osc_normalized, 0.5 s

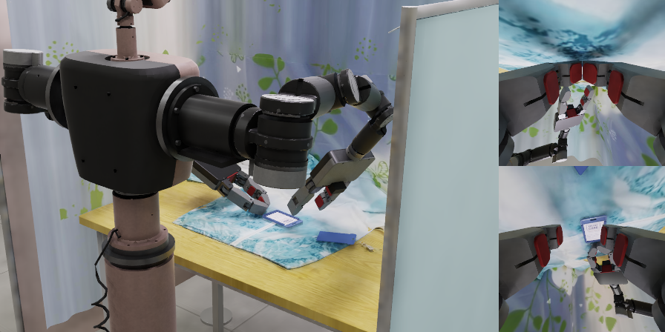R 551 -92 59, 15 62 -77, -94 33 9, 82. L 534 37 19, 15 -85 -50, 98 18 -1, 3. Camera -843 -989 752, 74 59 -33, 62 -78 0

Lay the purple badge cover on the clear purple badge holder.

[0.101, -0.206, -0.057, -0.162, 0.180, -0.217, -0.54, 0.000, 0.000, 0.000, 0.000, 0.000, 0.000, 0.95]
